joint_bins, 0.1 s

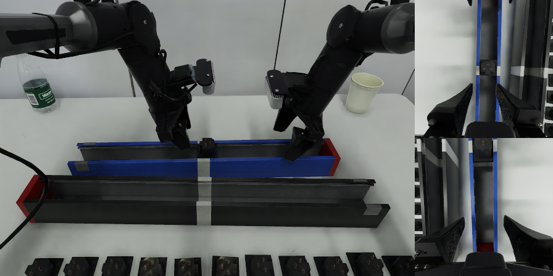R joints 10 126 -99 19 68 -87, 426 -161 76, -2 30 -95, 100 1 -2, 82. L joints -27 129 -111 -15 65 70, 428 37 92, 7 -31 -95, -100 -1 -7, 48. Camera 8 -5 435, 76 -1 -65, -1 -100 0

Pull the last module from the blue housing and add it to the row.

128 128 128 128 128 128 209 125 132 120 129 131 124 121
